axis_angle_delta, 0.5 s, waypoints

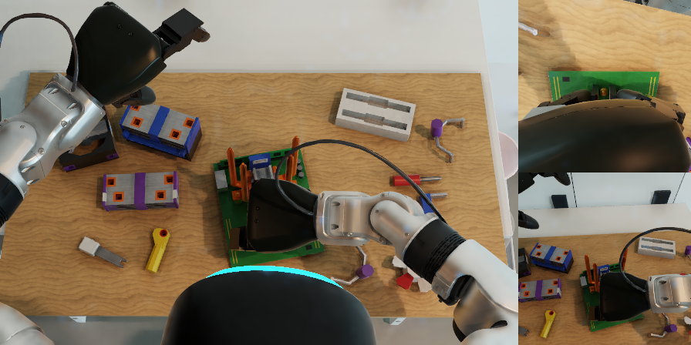R 250 9 36, 2 0 -100, -28 96 -1, 24, tips -30 68 135, -29 99 126, -56 40 57. L 380 130 225, 41 -39 -82, 56 -60 57, 79, tips 11 38 133, 9 130 136, 43 42 57. Camera 0 0 859, 38 4 -92, 9 -100 -1

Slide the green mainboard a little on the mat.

right position: -0.4 0.1 0.0; rotation: 0.24 0.64 0.73 1.1; gripper: 0.0; thumb: 0.0 0.1 0.0; index: 0.0 0.0 0.0
left position: 0.0 0.0 0.0; rotation: -0.77 -0.18 0.62 0.1; gripper: 8.3; thumb: 0.0 0.0 0.0; index: 0.0 -0.1 0.0
